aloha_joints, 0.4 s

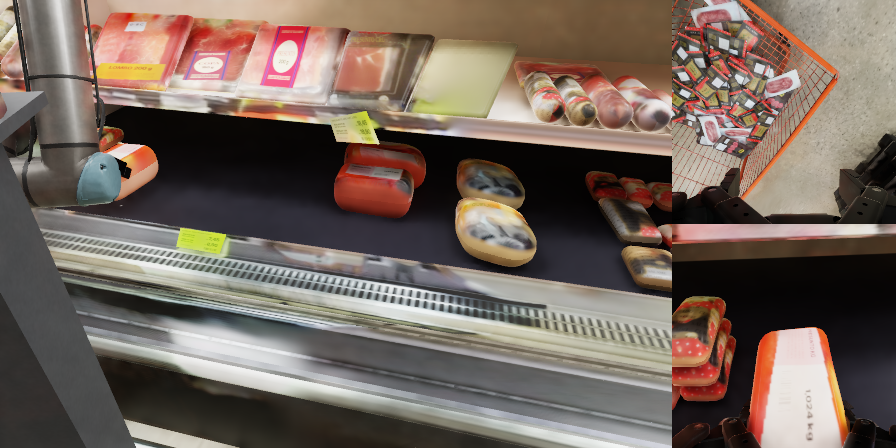R joints 0 -1 117 -251 -108 198, 47 -757 88, -32 -67 -67, -90 43 0, 70. L joints 72 -126 111 -102 -81 -16, 379 312 796, 47 1 -88, 0 100 2, 87. Camera -295 124 508, -12 -82 -55, -99 14 0
[1.255, -2.192, 1.933, -1.781, -1.409, -0.272, 0.99, -0.006, -0.022, 2.038, -4.377, -1.887, 3.450, 0.80]

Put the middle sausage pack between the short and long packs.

[1.255, -2.192, 1.933, -1.781, -1.409, -0.272, 0.99, -0.008, -0.027, 2.046, -4.378, -1.890, 3.453, 0.34]
